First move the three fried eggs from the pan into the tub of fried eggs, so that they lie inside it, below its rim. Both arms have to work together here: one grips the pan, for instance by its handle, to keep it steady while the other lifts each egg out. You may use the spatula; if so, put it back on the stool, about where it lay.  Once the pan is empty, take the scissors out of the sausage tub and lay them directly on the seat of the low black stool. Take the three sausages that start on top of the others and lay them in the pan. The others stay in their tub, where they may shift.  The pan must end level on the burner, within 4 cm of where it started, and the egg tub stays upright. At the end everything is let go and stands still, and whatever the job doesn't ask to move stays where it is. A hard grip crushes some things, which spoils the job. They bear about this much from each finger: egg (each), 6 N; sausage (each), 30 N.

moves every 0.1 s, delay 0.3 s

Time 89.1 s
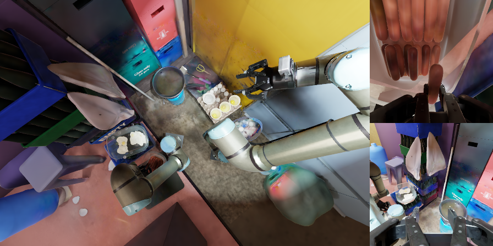C582 R537634304419557509512500599055 L386831192506584555406486532021

L502494501499501499500
L504489503498501497500
L511474508496503493500
L515464512494504490500
L522447518491506487500
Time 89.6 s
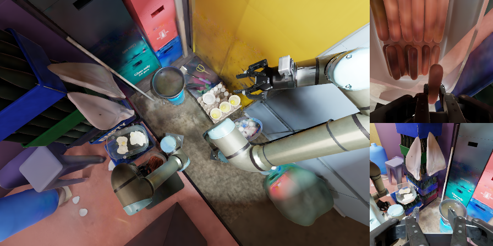C582 R537634304419557509512500599055 L387829192507584554406487532021

L525439521489506485500
L528433526487506485500
L527434528487506485500
L526436533488506487500
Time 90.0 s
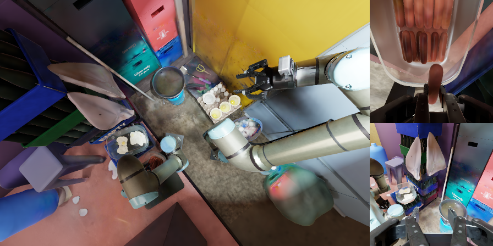C582 R537634304419557509512500599055 L393815197521586546408502538021

L524437536489506489500
L521441544489504493500
L519445549490503495500
L518452557491502498500
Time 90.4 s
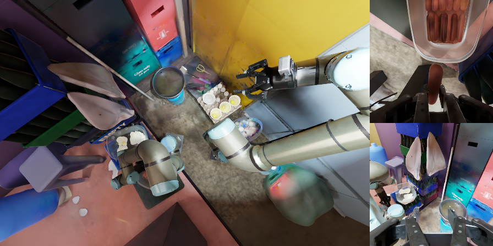C582 R537634304419557509512500599055 L403791208540586531413525543021

L518457560492502500500
L519464565493501504500
L520468566495500506500
L524473568498500509500
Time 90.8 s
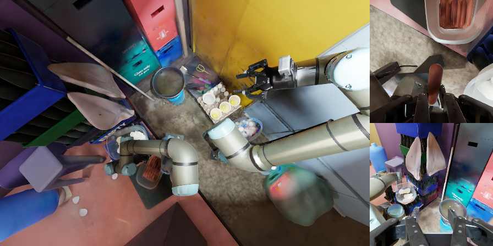C582 R537634304419557509512500599055 L410772226546587518417535542021

L527476568500500509500
L533481567503499509500
L535483567505499507500
L537486567508499505500
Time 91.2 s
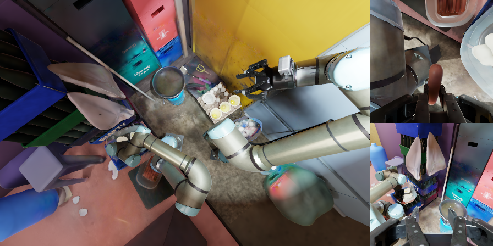C582 R537634304419557509512500599055 L417760250538591513414531541021

L537489568509499503500
L534494569509498502500
L532497571508497502500
L528502572507496503500
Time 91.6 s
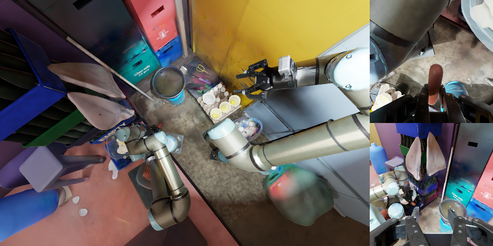C582 R537634304419557509512500599055 L429754275530593519411520542021

L526505573507495503500
L523509573507494503500
L521511574507494503500
L520515574506493503500
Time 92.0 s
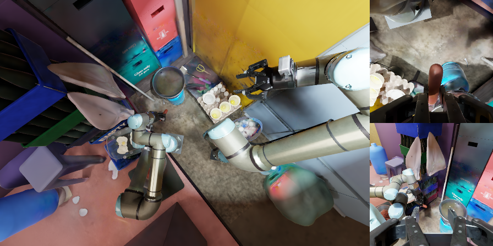C582 R537634304419557509512500599055 L440753301526592530409513540021

L518517574505493503500
L516521572505493502500
L515522573505493502500
L513526571505493502500
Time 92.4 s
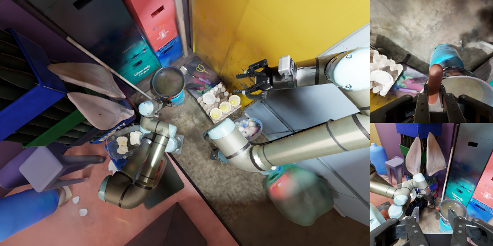C582 R537634304419557509512500599055 L448757328520589540406506533021

L513528571505494502500
L510530561504495501500
L509529553504496500500
L504527531502497500500
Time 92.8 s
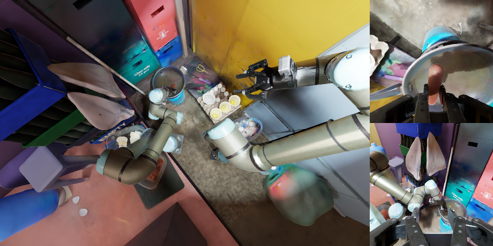C582 R537634304419557509512500599055 L453765354514587547403502525021

L502525516
L500520503
L500517501
L500509500
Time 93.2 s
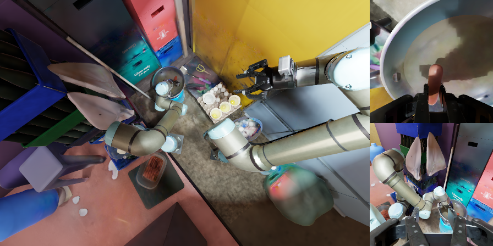C582 R537634304419557509512500599055 L455776371511585551402500521021

L500504500
hold
hold
L500500500500499500516
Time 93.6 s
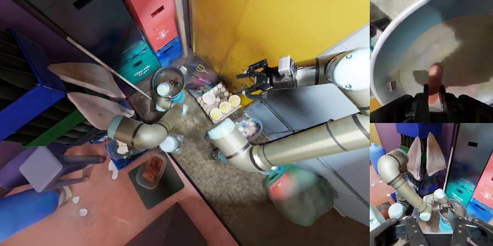C582 R537634304419557509512500599055 L455781372511585551402500520021

L500500500500499500516
L500500500500500500515
hold
hold
